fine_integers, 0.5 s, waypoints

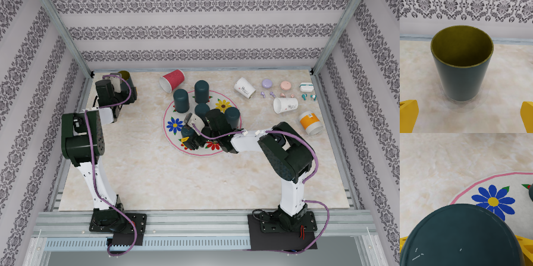R 338 59 77, 35 79 -51, 92 -39 1, 67. L 551 356 99, 88 -2 -47, 0 -100 4, 87. Camera -162 -1 955, 50 1 -87, 0 -100 -1
33828,5911,7723,-19469,-12975,-11285,6680,55123,35578,9936,26645,277,16043,8656

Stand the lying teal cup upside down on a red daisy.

34089,6832,6782,-18763,-12482,-11813,5978,57085,36271,9601,26141,16,17508,8622
